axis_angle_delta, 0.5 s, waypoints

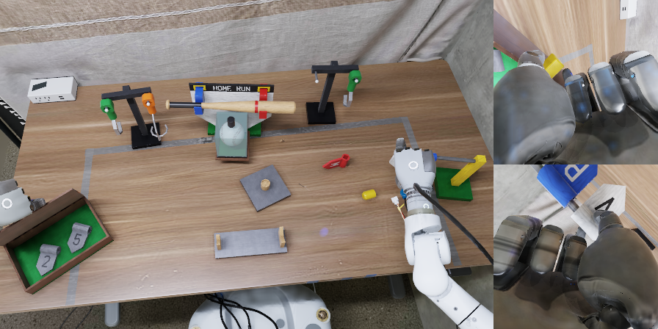R 558 -409 151, 57 -46 -68, -70 16 -70, 20, tips -47 -145 238, -45 -173 238, -21 -138 141, 0 -139 138, 20 -145 131. L 512 558 185, 46 38 -80, 64 -77 0, 35, tips -53 139 236, -52 184 236, -21 140 139, 0 142 135, 20 148 127. Camera 115 69 1030, 47 -6 -88, -13 -99 0

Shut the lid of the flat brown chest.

right position: -0.8 -3.0 0.0; rotation: -0.66 -0.05 -0.75 0.3; gripper: 0.0; index: 0.0 0.0 0.0
left position: 0.3 0.1 -0.5; rotation: -0.39 0.91 0.15 0.2; gripper: 0.0; thumb: 0.4 0.9 -0.3; index: 0.4 -1.1 -0.3; middle: 0.0 0.0 0.0
